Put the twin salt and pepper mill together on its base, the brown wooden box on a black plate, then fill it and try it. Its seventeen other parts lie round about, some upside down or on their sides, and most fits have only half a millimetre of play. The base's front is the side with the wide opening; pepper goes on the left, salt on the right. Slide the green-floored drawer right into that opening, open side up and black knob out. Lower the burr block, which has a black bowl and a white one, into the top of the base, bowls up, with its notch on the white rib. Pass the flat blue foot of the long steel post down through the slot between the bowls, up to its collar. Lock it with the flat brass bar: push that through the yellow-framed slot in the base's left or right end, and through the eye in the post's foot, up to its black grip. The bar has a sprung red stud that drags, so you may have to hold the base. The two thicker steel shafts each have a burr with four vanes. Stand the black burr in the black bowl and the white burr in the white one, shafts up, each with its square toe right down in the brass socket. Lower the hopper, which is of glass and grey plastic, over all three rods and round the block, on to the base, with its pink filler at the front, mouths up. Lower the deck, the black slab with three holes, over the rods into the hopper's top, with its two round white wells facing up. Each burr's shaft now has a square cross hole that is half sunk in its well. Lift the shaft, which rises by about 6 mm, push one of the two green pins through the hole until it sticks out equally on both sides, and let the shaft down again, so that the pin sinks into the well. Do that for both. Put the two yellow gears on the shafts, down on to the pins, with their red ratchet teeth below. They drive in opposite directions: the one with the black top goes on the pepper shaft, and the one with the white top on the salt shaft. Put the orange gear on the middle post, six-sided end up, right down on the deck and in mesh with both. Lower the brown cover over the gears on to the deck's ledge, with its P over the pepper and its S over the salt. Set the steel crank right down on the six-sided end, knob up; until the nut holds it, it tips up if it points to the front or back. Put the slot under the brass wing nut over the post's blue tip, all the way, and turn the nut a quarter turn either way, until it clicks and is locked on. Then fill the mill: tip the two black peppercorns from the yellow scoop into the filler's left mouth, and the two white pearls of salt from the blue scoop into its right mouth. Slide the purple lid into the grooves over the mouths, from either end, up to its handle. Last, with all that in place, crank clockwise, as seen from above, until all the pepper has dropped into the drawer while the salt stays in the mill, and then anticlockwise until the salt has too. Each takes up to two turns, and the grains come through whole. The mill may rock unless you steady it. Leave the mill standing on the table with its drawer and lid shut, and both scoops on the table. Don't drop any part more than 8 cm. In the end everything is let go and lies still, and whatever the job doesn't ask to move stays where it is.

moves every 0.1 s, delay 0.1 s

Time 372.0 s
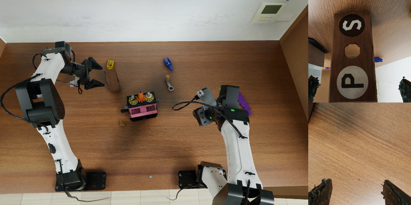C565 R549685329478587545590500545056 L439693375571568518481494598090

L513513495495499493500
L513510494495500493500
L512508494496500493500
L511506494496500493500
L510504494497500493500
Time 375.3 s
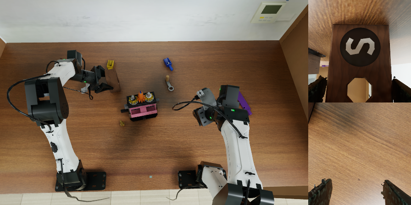C565 R549685329478587545590500545056 L448704375576563518477499597064

L499501500500500501460
L499501500500500501460
L499501500500500501460
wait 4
R493505512498501499500 L498488499
R486509525496501499500 L497475499501501501490
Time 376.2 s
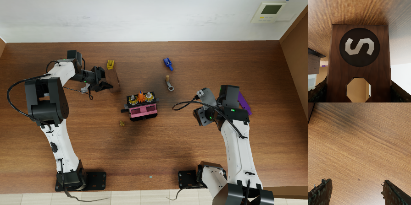C565 R549685329478586545589500545056 L448704375576563518477499597057

R482512533494503498500 L495463500503501502490
R484510537494505497500 L492455500509505503490
R485508539495507496500 L490447502516508503490
R487507540496507496500 L489442503522511502490
R486508540496507496500 L489443503525512502490
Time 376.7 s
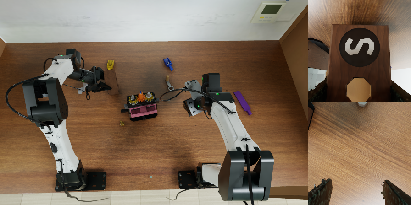C565 R540691341479591537589502546056 L447699370574566511482504598057

R486509541496507496500 L488446502525513502490
R485508541497507496500 L488449501524513502490
R487508537497506497500 L490448500526515503490
R489506534497506497500 L491446498528516504490
R490506531497505497500 L493446497530518504490
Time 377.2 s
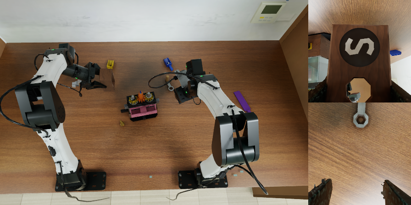C565 R533696355484594531591502542056 L444689367573568510499487599057

R489507528497504497500 L495447497531519504490
R491507523497504497500 L498451497530520504490
R493505519498503497500 L500455496530520504490
R495504516498503497500 L501457496530520504490
R496503515499503497500 L502457495530520504490
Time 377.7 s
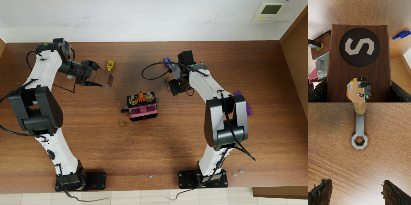C565 R528699364486595527592502540056 L444679364571569510522464591057

R496504513499503498500 L504457494529521504490
R496504512498502498500 L507458494529521503490
R497503510498502498500 L509459494529522503490
R497503510 L510460493529522503490
R497503508 L510461493529522503490
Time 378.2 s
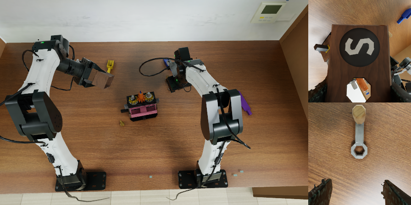C565 R526700368488596526592502538056 L445673360570571509545447572057

R497503508 L511462493529521503490
R498503508499502498500 L512463493529521503490
R498503508499502498500 L512464491528521503490
R499503507499501498500 L512467490527522503490
R499504506 L512469489526522503490
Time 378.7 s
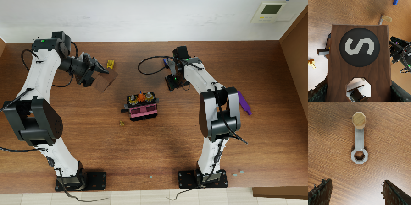C565 R525701370488596525593502538056 L449667358568573510563435543057

R499504505 L512470489526522503490
R498504505 L512470488526522503490
R498503506499501498500 L513470487525522502490
R498503506 L513472486524522502490
R499504506 L513473487524522502490
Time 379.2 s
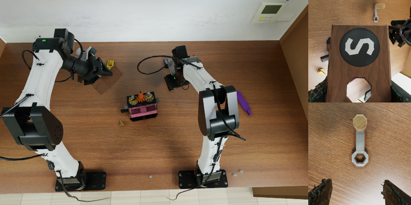C565 R525702371488596525593502538056 L453662355566574511574433509057

R499504505 L513473487524522502490
R499505505 L513473486524522502490
R499506505 L513473486525522502490
R499507505 L513474485525522502490
R499507506 L514476486524522502490
